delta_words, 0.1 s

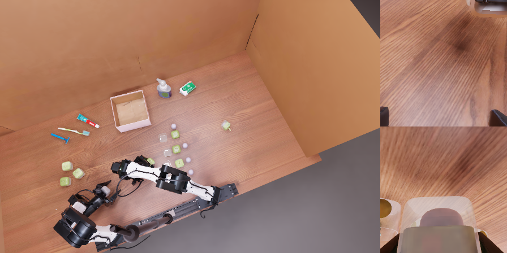R -216 1363 221, 32 87 38, -76 0 65, 46. L -400 1378 97, 60 41 69, 76 -1 -65, 70. Camera 1429, 0 95 30, 100 0 0

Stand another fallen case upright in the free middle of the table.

R right 6 down 16 near 1 tipaway 1 ccw 1 tipright 2 close 4 L right 0 tipaway 0 open 1
